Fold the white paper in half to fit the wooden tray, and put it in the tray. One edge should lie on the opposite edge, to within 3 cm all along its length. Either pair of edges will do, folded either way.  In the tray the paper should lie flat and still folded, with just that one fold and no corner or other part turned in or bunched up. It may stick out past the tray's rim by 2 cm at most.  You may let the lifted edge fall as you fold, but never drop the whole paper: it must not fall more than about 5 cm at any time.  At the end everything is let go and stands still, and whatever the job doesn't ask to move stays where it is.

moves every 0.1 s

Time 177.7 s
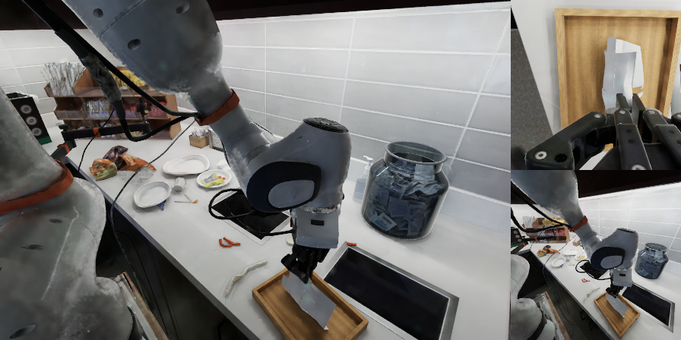C529 R525627341498600501582501558009e443484311

R488521490
R495522495
R505521501
R511521506
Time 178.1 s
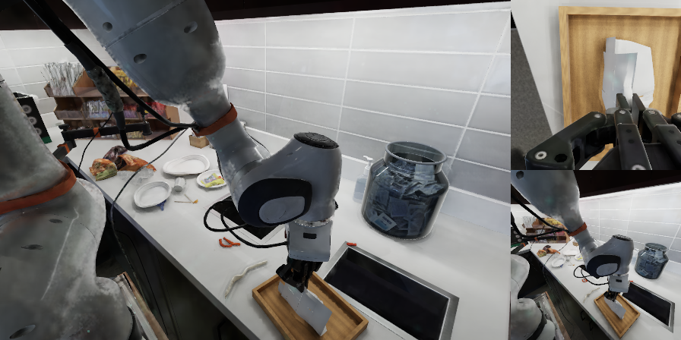C529 R524632340500600501582500558009e447485312

R517522510
R521523514
R521526516
R520529516
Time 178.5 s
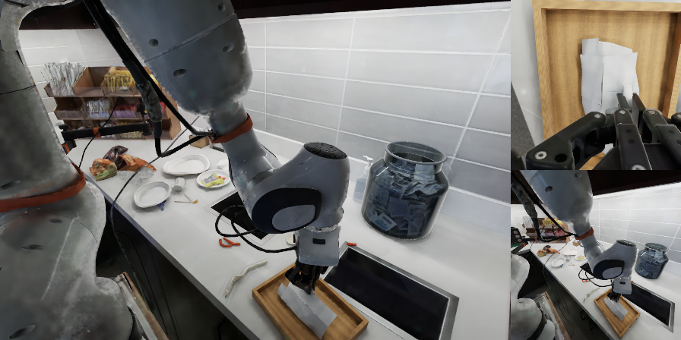C529 R530638342500600501581499558009e456487315

R515529513
R511528511
R507520508
R503512506
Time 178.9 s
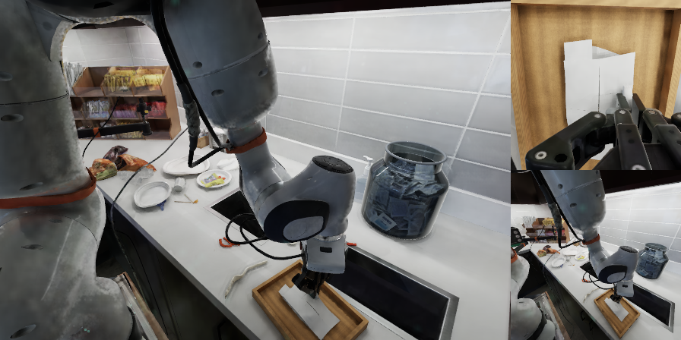C529 R533645345499600501581500559009e465491318

R501505504
R500501504
R500500503
R499500503
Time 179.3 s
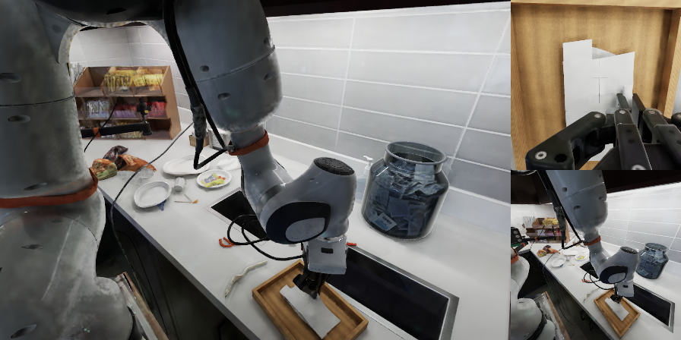C529 R533646345499600501581500559009e466491319

R499500502
hold
hold
R500500498
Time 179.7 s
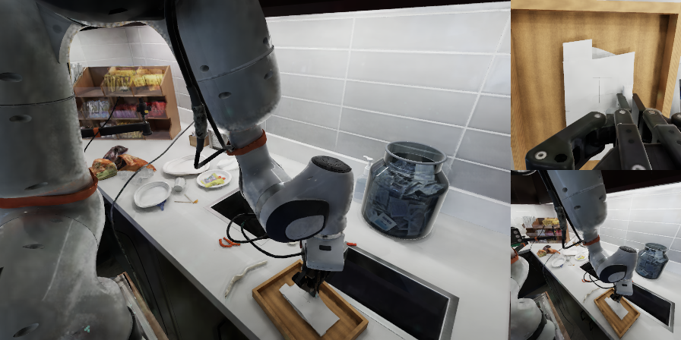C529 R533646346499600501581500558009e466491319

R500500498
hold
hold
hold
hold
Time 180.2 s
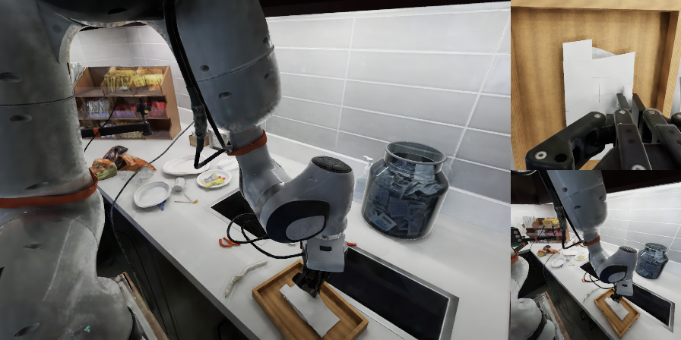C529 R533646346500600501581500558009e466491319

R499500499500500500518
R499501499500500500518
R499497499500500500518
R499494500500500500509
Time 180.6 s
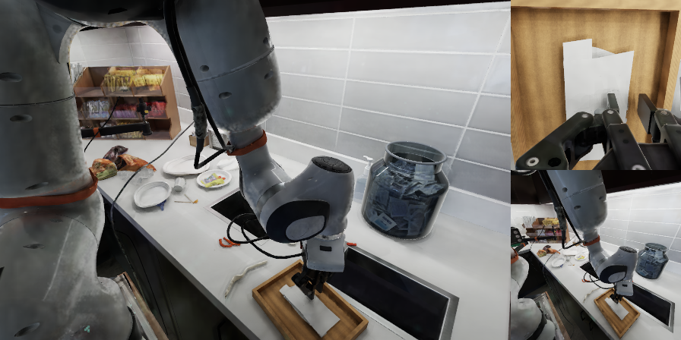C529 R533646346500600501581500558027e466491319

R499477500500500500518
R499460500500500500518
R498439499500500500540
R496423498499500501540
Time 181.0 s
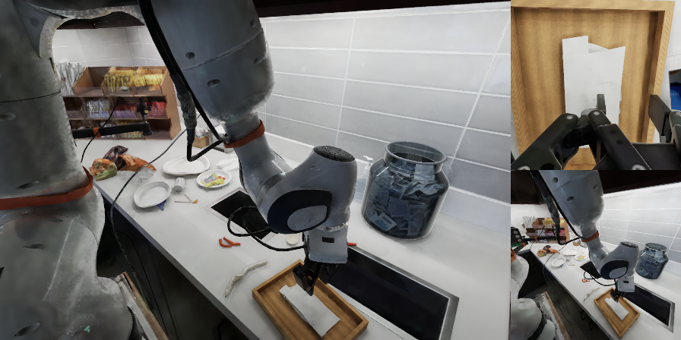C529 R534638346500600501581499558051e460489317

R495426498499500501540
R494435498500500501533
R492457498500500501525
R492476497500500502516
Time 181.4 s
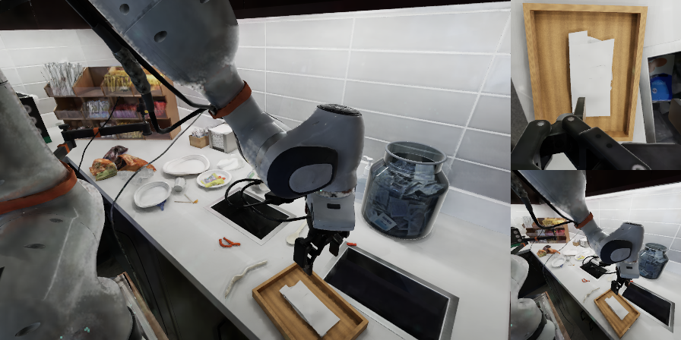C529 R535622346502600501581498558085e447485312

R492489498499500502508
R492495498
R493496498
R493496498
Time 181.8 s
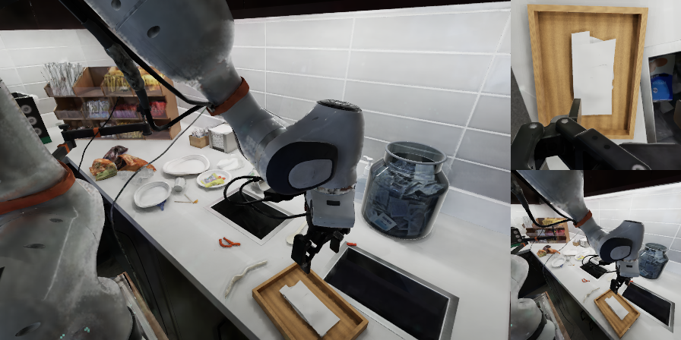C529 R534621346501600500581499558088e445485311

R495496499
R497495500
R498496500
R499497500
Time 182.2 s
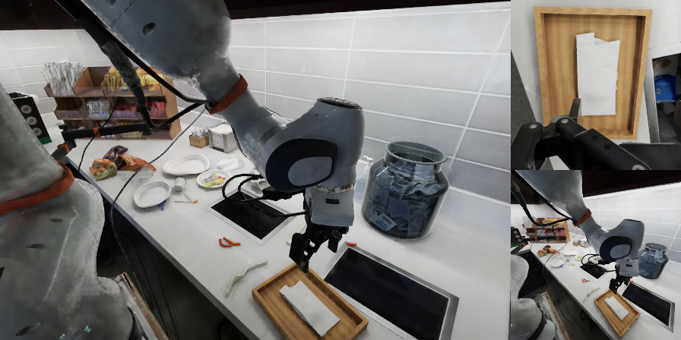C529 R533620346500600500581500558088e444484311

hold
hold
hold
hold
